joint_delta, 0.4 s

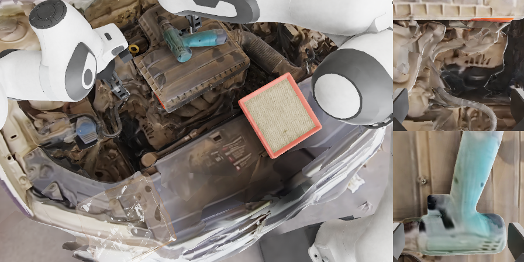R joints 15 38 13 -75 -14 116 59, 691 -88 221, 11 -4 -99, -95 -29 -9, 85. L joints -23 9 0 -128 -8 149 7, 541 140 181, 17 -16 -97, -92 -37 -10, 85. Camera 39 16 896, 39 -8 -92, -20 -98 0

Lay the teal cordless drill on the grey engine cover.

R500505499501499503501501
